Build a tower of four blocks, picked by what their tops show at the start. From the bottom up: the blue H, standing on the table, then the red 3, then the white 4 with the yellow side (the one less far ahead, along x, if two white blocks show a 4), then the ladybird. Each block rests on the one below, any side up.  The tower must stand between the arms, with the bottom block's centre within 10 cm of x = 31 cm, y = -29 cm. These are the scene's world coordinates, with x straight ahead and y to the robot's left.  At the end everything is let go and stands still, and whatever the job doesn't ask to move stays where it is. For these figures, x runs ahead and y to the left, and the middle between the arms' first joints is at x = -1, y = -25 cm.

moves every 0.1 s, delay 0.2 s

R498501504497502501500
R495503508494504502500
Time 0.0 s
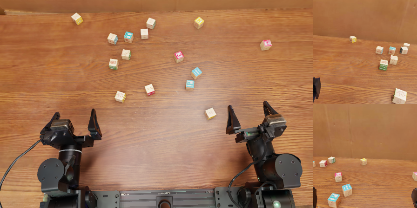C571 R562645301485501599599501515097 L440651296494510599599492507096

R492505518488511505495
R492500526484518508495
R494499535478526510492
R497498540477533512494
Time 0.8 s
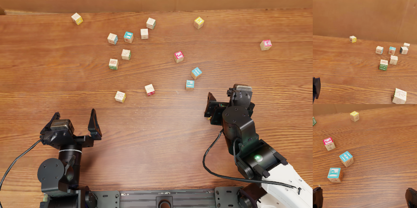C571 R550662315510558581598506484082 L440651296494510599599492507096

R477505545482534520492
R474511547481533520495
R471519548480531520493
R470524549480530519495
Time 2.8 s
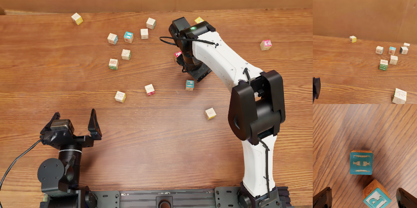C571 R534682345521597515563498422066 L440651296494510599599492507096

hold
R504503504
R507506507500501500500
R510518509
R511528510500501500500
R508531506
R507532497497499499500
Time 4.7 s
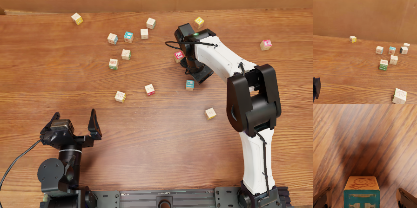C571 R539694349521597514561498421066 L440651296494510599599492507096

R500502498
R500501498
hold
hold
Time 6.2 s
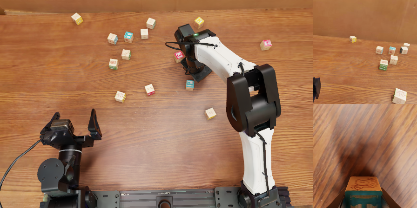C571 R539694348522597513561496421029 L440651296494510599599492507096

R492437509506491503490
R488431510509487504490
R477433495509480505490
R467436483509475506490
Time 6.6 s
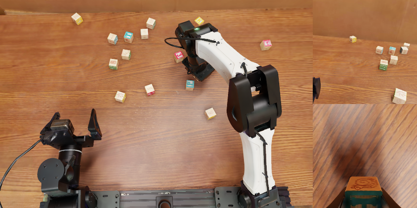C571 R540687345524597507565489425029 L440651296494510599599492507096

R456449464507467505490
R450463452505463504490
R451479450503462503490
R455487452503462503490
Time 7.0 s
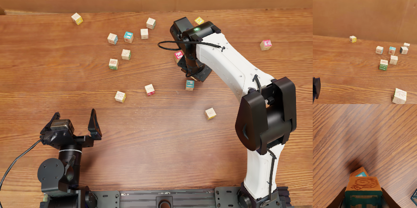C571 R530674335517597517584494447029 L440651296494510599599492507096

R462500459503466504490
R466508463503469504490
R474517473502474503490
R480522479502477503490
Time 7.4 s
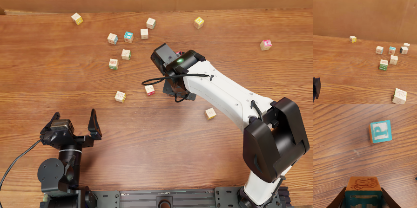C571 R517680318508597521599495484029 L440651296494510599599492507096

R486521488502483504490
R489519492502488503490
R490515497502492503490
R492515498502495502490
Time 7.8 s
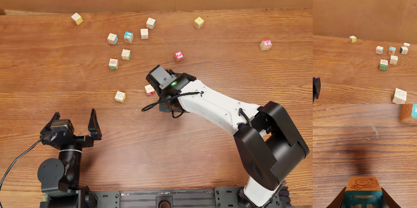C571 R514690314504597523600496498029 L440651296494510599599492507096

R494513497500497502490
R495509497
R493502499
R493499500
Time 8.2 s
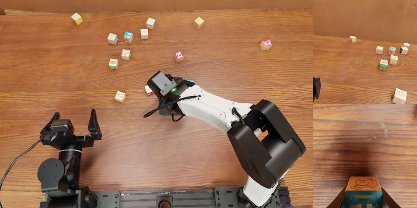C571 R514695314503597524600497501029 L440651296494510599599492507096

R493499499
R493499499
R493499499
R493499499
R494499499
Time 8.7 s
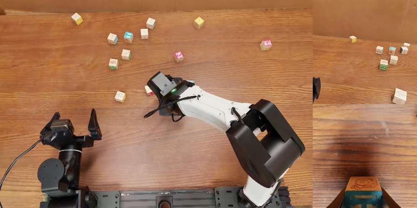C571 R513695314502597524600497501029 L440651296494510599599492507096

R496499499
R497499499
hold
hold
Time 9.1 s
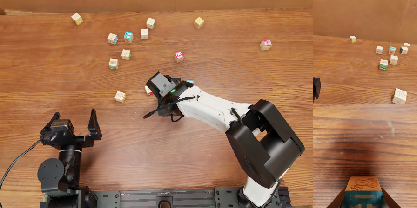C571 R512695314501597524600499502029 L440651296494510599599492507096

hold
hold
R500499501501500500521
R500499501501500500521
R501499500500500500514
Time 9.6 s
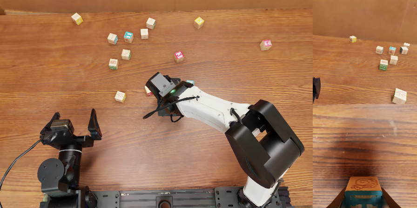C571 R512695314500597524600499503036 L440651296494510599599492507096

hold
hold
hold
R501492501500500499514
R501484501500500499514
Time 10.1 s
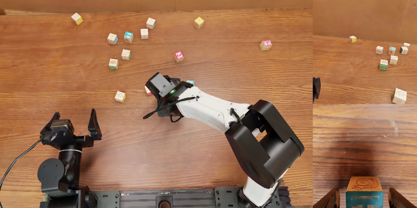C571 R512695314500597524600499503050 L440651296494510599599492507096

R500467504501500500507
R496450511504500502500
R496442533506498505500
R500442550507495506500
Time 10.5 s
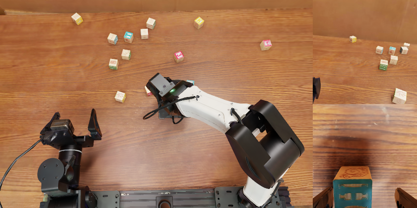C571 R514690311505598519600494504063 L440651296494510599599492507096

R512456570506488505500
R520470580504481504500
R522490582501475501500
R521502579499471499500
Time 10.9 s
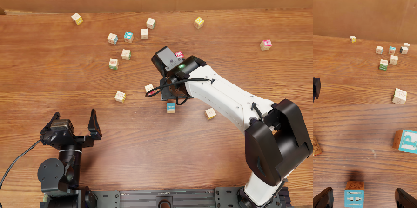C571 R518676334498597525599499511063 L440651296494510599599492507096

R513509567500473500500
R507511559501476501500
R502509540501482502500
R498508528501487502500
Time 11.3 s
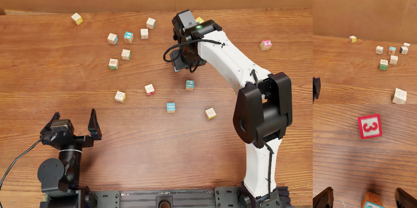C571 R524681356494597522594498533063 L440651296494510599599492507096

R498503515501493502500
R498498509501496502500
R499496506
R500496507
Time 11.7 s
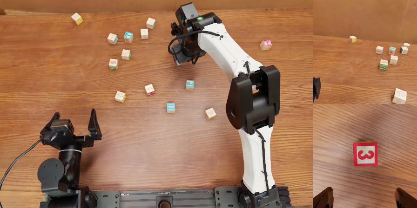C571 R524683359492597521591499541063 L440651296494510599599492507096

R501497507
R501497506
R501499504
R501500502
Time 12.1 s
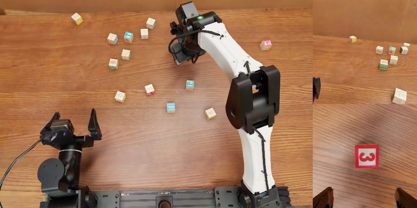C571 R523682360491597522591499542063 L440651296494510599599492507096

hold
hold
hold
hold
